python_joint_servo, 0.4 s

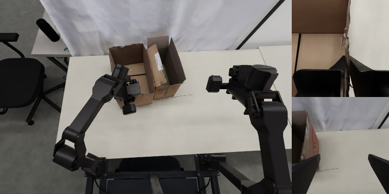R joints -1 72 82 -49 0 1, 354 -302 327, 78 -1 -62, -3 -100 -2, 86. L joints -24 99 89 -62 18 54, 330 89 174, 14 -40 -90, -98 -17 -7, 3. Camera 78 31 848, 35 -1 -94, -2 -100 0
right.servo_j([-0.015, 1.252, 1.436, -0.858, -0.004, 0.020])
right.gripper.move(0.086)
left.servo_j([-0.419, 1.733, 1.559, -1.083, 0.321, 0.942])
left.gripper.move(0.003)

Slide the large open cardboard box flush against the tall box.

left.servo_j([-0.419, 1.745, 1.572, -1.085, 0.321, 0.942])
left.gripper.move(0.000)
